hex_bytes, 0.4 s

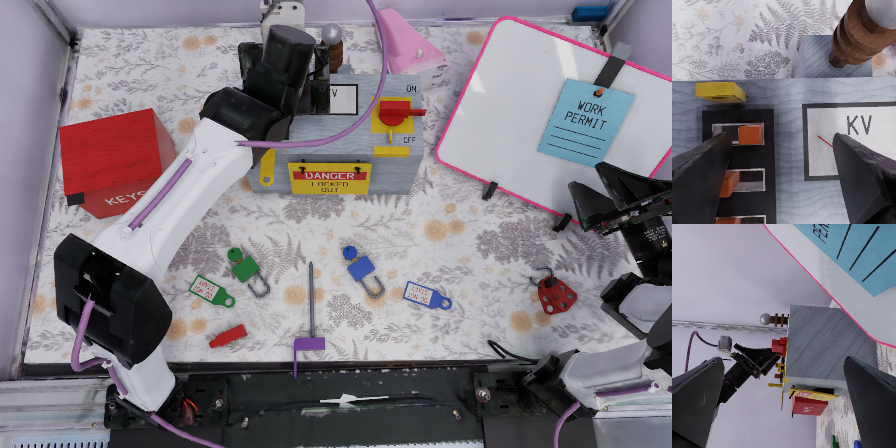R 403 712 308, -32 -6 95, 4 100 8, 87. L -68 686 453, 6 61 79, 100 -4 -4, 70. Camera 893, 0 95 31, 100 0 0

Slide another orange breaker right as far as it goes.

7FC8078098008008000047B47F57D08047A27F3364
